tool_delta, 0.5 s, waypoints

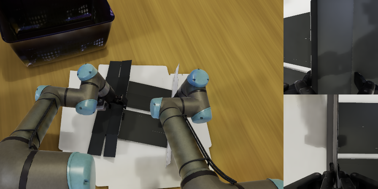R 323 989 433, -3 100 1, -99 -3 14, 4. L 50 1049 452, 46 88 -7, -88 47 13, 80. Camera 1114, 15 88 45, 99 -16 0

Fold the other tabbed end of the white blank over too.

R500500500500499500496 L500499505500500500499
